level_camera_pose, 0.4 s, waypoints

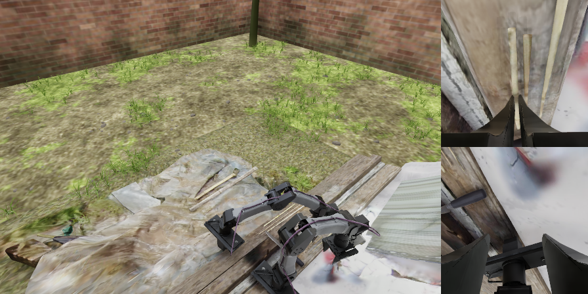R 496 1068 564, 14 99 0, 30 -4 -95, 59. L 522 1263 762, 15 97 -18, 58 -23 -78, 5. Camera 1310, 0 62 78, 100 0 0
R624767391514599500530496405059 L630816441515597482558477422005

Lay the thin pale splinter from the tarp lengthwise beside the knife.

R622765392515599505533499406060 L629819441513597482559478422000
